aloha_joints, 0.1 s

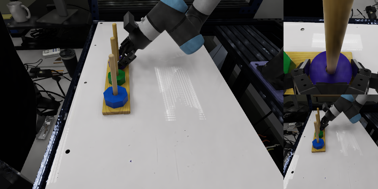R joints -206 -57 124 -199 -72 -20, 644 -76 39, 71 1 -71, 1 -100 0, 68. Camera 579 467 411, -4 -69 -72, -100 6 0
[-3.591, -0.995, 2.171, -3.477, -1.250, -0.341, 0.80]

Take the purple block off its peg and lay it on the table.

[-3.591, -0.995, 2.171, -3.477, -1.250, -0.341, 0.33]
